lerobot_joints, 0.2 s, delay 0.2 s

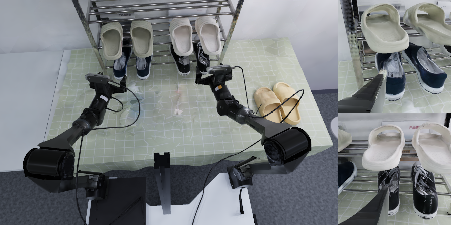R joints 20 81 -38 25 -34 -18, 410 -202 248, 98 10 -15, 10 -100 -1, 99. L joints -9 78 -34 8 -34 -9, 405 213 241, 96 -23 -16, -23 -97 -1, 100. Camera -148 11 907, 47 -3 -88, -7 -100 0
{"right_j1.pos": 20.2, "right_j2.pos": 80.5, "right_j3.pos": -37.8, "right_j4.pos": 24.9, "right_j5.pos": -34.2, "right_j6.pos": -18.3, "right_grip.pos": 99, "left_j1.pos": -8.8, "left_j2.pos": 78.3, "left_j3.pos": -34.3, "left_j4.pos": 7.5, "left_j5.pos": -33.5, "left_j6.pos": -8.6, "left_grip.pos": 99}

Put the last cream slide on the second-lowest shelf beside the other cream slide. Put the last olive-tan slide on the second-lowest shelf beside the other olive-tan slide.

{"right_j1.pos": 20.4, "right_j2.pos": 79.7, "right_j3.pos": -37.1, "right_j4.pos": 25.6, "right_j5.pos": -35.8, "right_j6.pos": -19.0, "right_grip.pos": 100, "left_j1.pos": -8.5, "left_j2.pos": 77.6, "left_j3.pos": -34.2, "left_j4.pos": 6.7, "left_j5.pos": -34.6, "left_j6.pos": -7.8, "left_grip.pos": 100}
